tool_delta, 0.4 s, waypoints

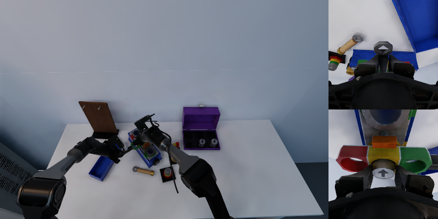R -121 796 505, -31 84 44, -79 3 -62, 35. L -232 813 417, 42 87 27, -61 5 79, 18. Camera 916, 0 74 67, 100 0 0

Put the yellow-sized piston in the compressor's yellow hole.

R504500500499493501489 L502500501495500503482
